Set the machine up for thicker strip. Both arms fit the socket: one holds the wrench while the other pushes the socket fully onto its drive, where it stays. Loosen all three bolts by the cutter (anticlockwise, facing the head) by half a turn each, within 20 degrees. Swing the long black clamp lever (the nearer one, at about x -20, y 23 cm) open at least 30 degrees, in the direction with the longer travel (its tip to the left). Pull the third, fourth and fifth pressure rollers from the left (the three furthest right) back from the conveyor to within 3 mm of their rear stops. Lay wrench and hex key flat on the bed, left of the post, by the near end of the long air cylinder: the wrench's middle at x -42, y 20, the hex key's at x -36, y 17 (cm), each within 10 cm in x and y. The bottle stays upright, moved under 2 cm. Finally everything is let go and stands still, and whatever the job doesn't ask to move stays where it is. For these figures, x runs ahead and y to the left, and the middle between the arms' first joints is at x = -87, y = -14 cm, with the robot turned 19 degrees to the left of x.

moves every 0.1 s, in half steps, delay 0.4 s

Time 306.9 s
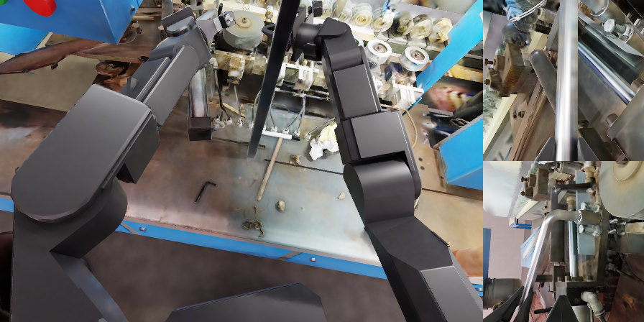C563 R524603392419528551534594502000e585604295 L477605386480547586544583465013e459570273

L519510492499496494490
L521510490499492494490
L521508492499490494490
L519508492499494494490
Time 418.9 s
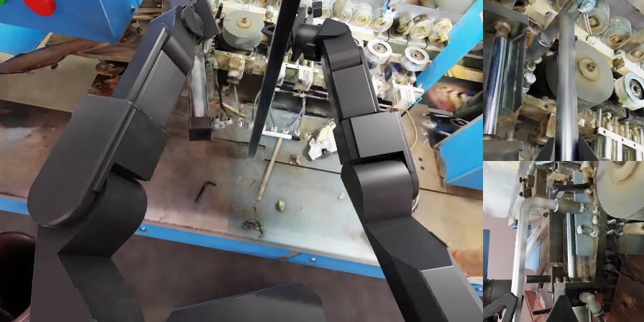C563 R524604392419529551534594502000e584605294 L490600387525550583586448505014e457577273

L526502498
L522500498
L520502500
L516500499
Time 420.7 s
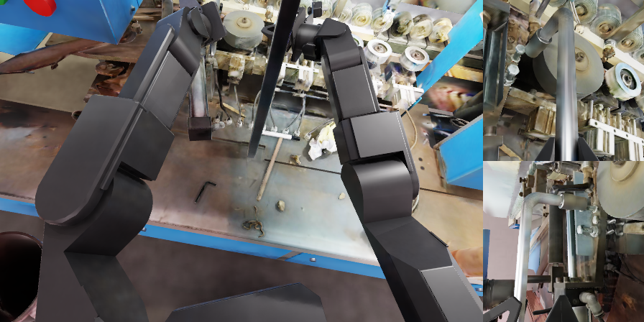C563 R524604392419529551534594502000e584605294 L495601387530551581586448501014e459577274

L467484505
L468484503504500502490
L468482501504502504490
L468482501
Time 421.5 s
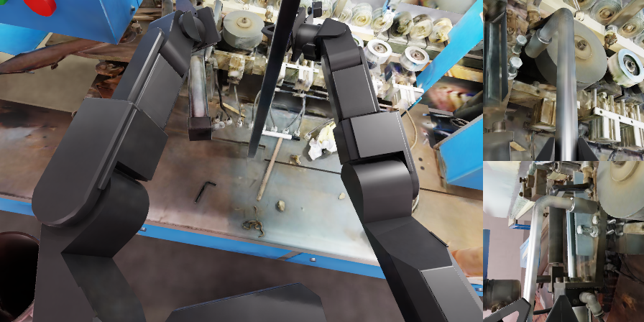C563 R524604392419529551534594502000e584605294 L493604386535553577586450495014e458578273

L476480504
L476480504
L480484504
L488494503
L492498501
L492500501
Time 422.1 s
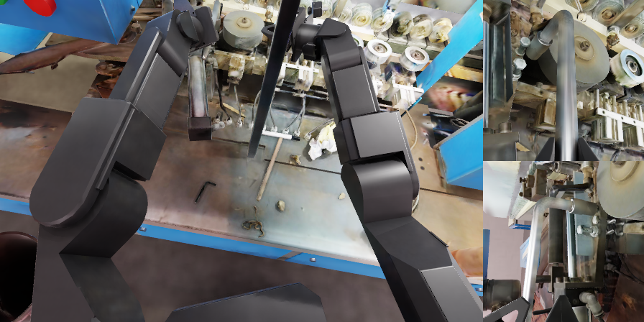C563 R524604392419529551534594502000e584605294 L492603386535552578587450495014e458577273

L494500501
L498496500
L504496498502500502490
L506496499
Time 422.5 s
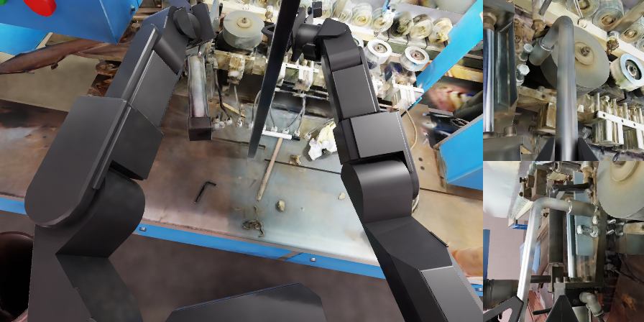C563 R524604392419529551534594502000e584605294 L491602386534552578587451495014e457577273

L508490497
L510486497502502502490
L508486497
L506484499
L506484499504502502490
L506484499
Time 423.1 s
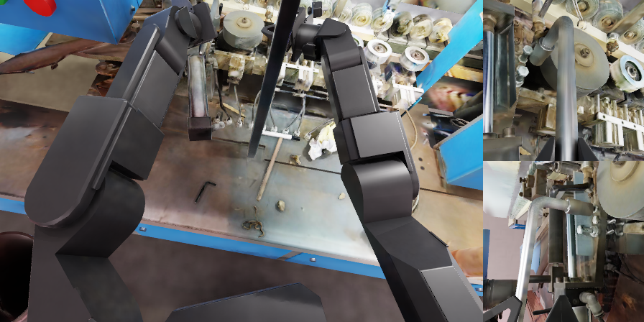C563 R524604392419529551534594502000e584605294 L491601386533552579587451495014e457576273

L500488500506502505490
L504492498505504507490
L522496498504506504490
L535496495502508500490
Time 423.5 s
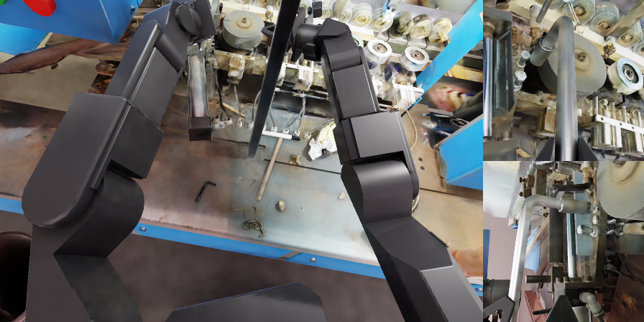C563 R524604392419529551534594502000e584605294 L491599386532551580588453495014e457575273

L537498493500508500490
L539498493500508500490
L539498493500510498490
L537498493500510498490
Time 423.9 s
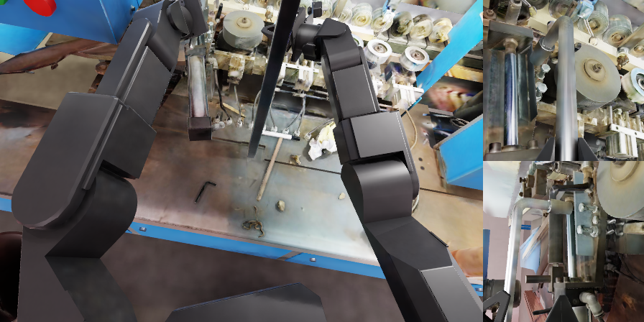C563 R524604392419529551534594502000e584605294 L485598387528550582590457496014e455575272

L533500495498506498490
L524500498
L518500500
L516500499
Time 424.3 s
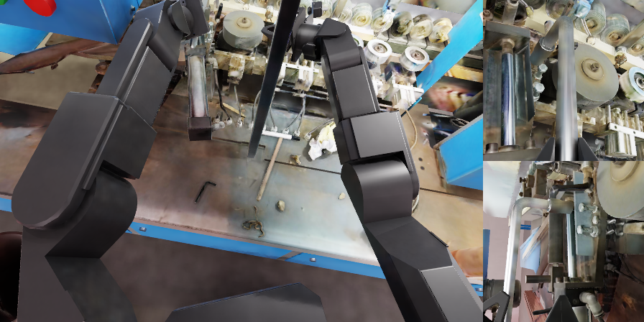C563 R524604392419529551534594502000e584605294 L487597387529549582590457494014e455575272

L510500499
hold
hold
hold
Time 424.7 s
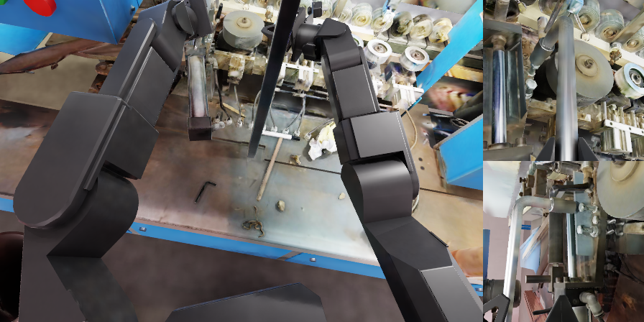C563 R524604392419529551534594502000e584605294 L489597387530550581590457493014e456575272

hold
R526496484509496493500 L505484488500496500490
R551494466517492485500 L512468479500490500490
R559496469520496484500 L518458476504494500490
R571506470520498482500 L513456465506494501490
R560500459522492480500 L502464452504490498490
R548498462520492482500 L498474454502492500490
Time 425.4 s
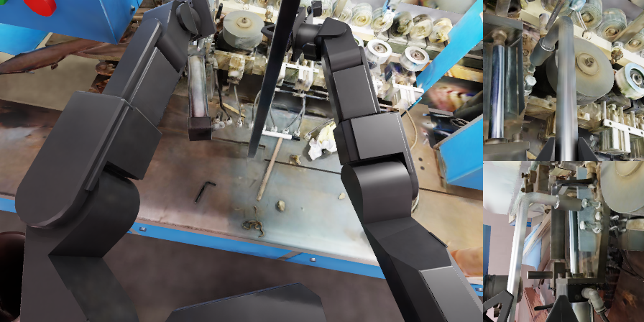C563 R524602390418528550536593505000e586606294 L490597386527551581590456498014e455574272

R551502466518496482500 L505482444502494498490
R547502464520494482500 L510490433502492498490
R548504460520492482500 L511490425502496496490
R548512460518494482514 L509496424502494496490e461536484
